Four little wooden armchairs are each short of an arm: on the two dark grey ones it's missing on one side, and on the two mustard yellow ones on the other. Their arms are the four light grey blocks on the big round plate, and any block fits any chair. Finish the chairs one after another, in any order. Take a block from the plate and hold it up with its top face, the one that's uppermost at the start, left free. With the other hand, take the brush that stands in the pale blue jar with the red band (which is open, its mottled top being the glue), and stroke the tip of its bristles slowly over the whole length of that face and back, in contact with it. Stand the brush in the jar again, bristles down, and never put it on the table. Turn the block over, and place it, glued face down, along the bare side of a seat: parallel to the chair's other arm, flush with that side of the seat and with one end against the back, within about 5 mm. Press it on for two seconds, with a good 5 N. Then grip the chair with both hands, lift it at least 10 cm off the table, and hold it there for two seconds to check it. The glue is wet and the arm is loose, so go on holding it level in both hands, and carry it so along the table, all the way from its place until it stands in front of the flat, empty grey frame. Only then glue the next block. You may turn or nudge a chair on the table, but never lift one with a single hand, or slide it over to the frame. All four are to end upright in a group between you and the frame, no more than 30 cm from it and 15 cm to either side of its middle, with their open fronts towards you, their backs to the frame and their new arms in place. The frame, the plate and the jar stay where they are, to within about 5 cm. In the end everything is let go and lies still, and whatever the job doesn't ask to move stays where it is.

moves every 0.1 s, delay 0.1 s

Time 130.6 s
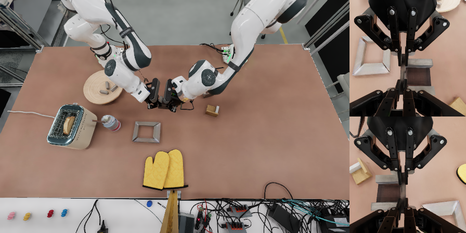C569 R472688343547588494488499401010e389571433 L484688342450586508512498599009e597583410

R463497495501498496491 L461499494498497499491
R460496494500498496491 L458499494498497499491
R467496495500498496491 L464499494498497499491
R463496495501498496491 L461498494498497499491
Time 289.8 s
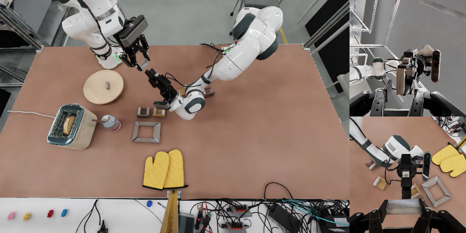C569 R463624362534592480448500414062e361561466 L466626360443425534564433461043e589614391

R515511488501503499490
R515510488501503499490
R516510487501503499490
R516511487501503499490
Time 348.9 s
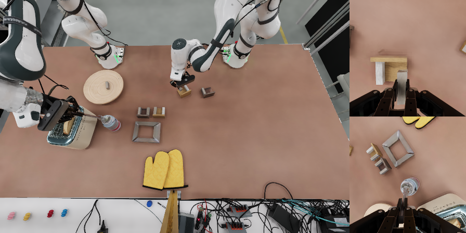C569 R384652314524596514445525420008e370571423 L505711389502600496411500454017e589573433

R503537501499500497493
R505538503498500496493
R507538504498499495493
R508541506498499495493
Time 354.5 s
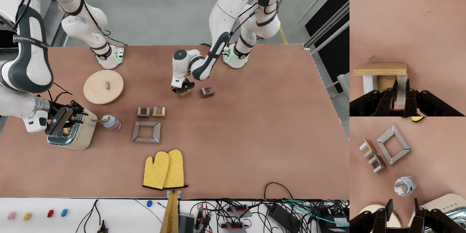C569 R380663314525596513445526420044e370572421 L506725387502600496410500455017e582579428

R501499501
R501499502
R501499502
R501499502
R501499501
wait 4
L501502500
L502505500
L502505500
L502508500
L502511499
L501512499
L502513499
L502515499
L502515499
L502515499
L502515499
L502515499
L502514499
L502514499
L502514499
L502514499
L502514499
L502514499
L502514499
L502514499
L502514499
L502514499
L502514499
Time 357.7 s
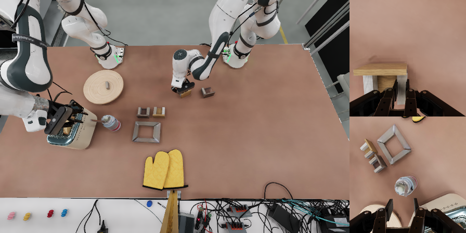C569 R380663314526596513445526421044e370572421 L506725387502600496410500456017e582579428

L502514499
L502514499
L502514499
L502514499
L502514499
L502514499
L502514499
L502514499
L502514499
L502514499
L502514499
L502514499
L502514499
L502508499
L502502499
L502502499500500500531
L502502499500500500531
L502502499500500500531
L501502499500500500522
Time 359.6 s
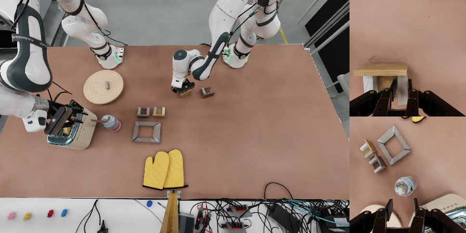C569 R380663314526596513445526421044e370572421 L506725387502600496410500455032e582579428

L499500500500500500509
hold
L498499501
L498499500
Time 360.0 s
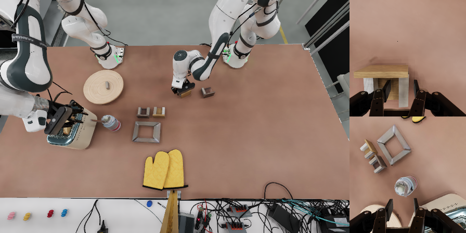C569 R380663314526596513445526421044e370572421 L507726387502600496410500456048e582580428

hold
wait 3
R511503506499497498500 L500486501
R523506512498494497500 L502473502
R534509518497491495500 L505461503500502500500
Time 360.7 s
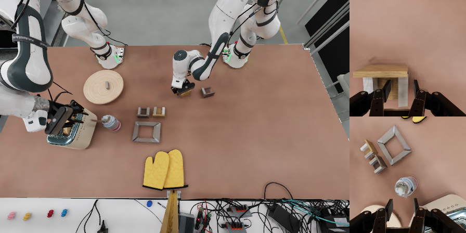C569 R381663314526596513446526420044e370572422 L506725386502600495410500456048e582579429

R541510524497489494500 L509452505500504500500
R542508526497489494500 L513449508500506499500
R541508527496489494500 L516460511500509500500
R541507527496489494500 L518472514500513500500
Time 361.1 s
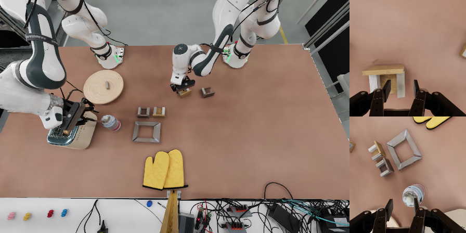C569 R393667319530594514455526415044e370570425 L506714384501600492408498460048e587575432

R541508527496489493500 L519482515500515500500
R530505521497491495500 L516490514501511500500
R529506520497491495500 L514493511500512500500
R532506521497491494500 L512494508499513501500
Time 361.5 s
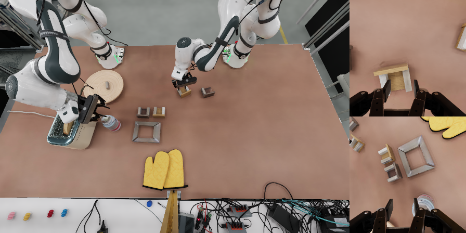C569 R405670325534593514466526410044e371568429 L509709386500600491404498473048e592571436

R537507523496490494500 L513494507498515502500
R529505519497492495500 L512494506498512501500
R531505520497491495500 L514494504497513501500
R533505520497490494500 L515493503496514501500
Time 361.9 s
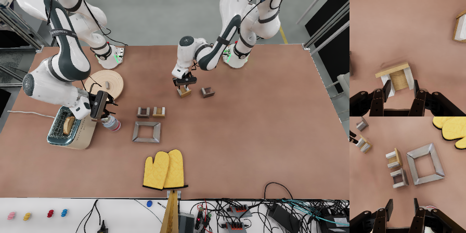C569 R415672331538592514475525407044e371568431 L510709387498599490401496486048e593570437

R537507522496489494500 L515493502496516501500
R529505518497492496500 L514494502497512501500
R530506519497492496500 L515494501497513501500
R533506520497491494500 L515494501496515501500
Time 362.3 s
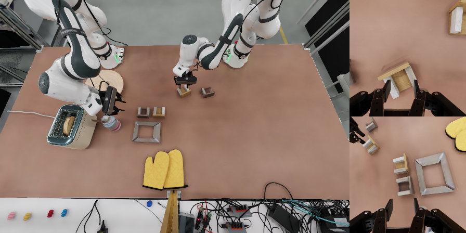C569 R425675336541590515484524404044e373567432 L512709387495599488400495500048e595569438

R537506522496489493500 L515494501496517501500
R528505517497491495500 L514494502497513501500
R530505518497491495500 L514494502496513501500
R533506519496491495500 L514494502496514501500
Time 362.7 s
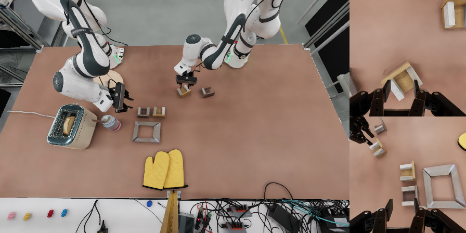C569 R435678341544588517494522403044e374567433 L514709387492599486401494515048e597568438

R538507521496490494500 L515495503496516501500
R530506517497492496500 L514495503497512500500
R531507517497491495500 L514495503496513501500
R533508516496490495500 L514494502496514501500
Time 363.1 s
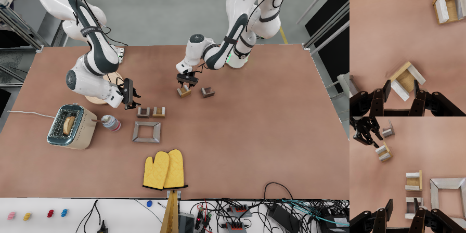C569 R445679347547586518503519402044e376567434 L515709387489598485404494528048e598568439

R538511518496489494500 L514494502496517501500
R530510514497491496500 L514494502497513500500
R532513514497491496500 L514494502496513501500
R535515513497491495500 L513494503496514501500
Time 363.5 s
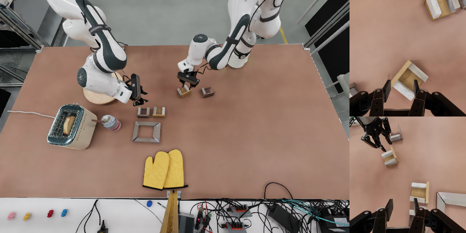C569 R455681353550584520513516402044e378567435 L517709387485598484410494542048e600567439

R541517515497489494500 L514494503496516501500
R532516510497491496500 L514494503497512501500
R534516511497491497500 L514494503497512501500
R537515511497490496500 L514494503496514501500
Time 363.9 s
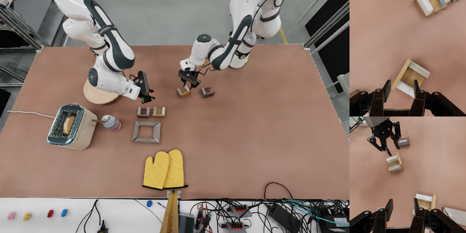C569 R465683358553582522522512403044e381568434 L519709387482597483417494555048e601566440

R544515513496489494500 L514494504496516501500
R536513508497491495500 L513494504497512501500
R538515507497491496500 L513494504497512501500
R540516508497491496500 L513494504497512501500
